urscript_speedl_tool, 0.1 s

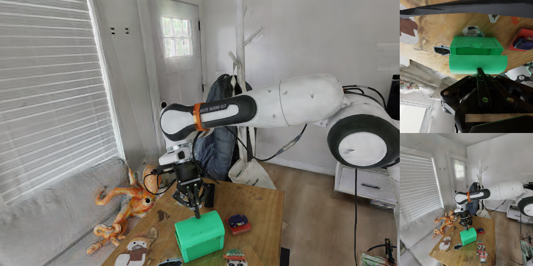R -38 475 540, 19 88 -43, 92 -1 39, 0. Camera 597, -2 36 93, 100 6 0

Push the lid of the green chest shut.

speedl(in_tool([0.033, 0.005, 0.014, 0.00, 0.24, 0.00]), a=5)
rq_move(254)
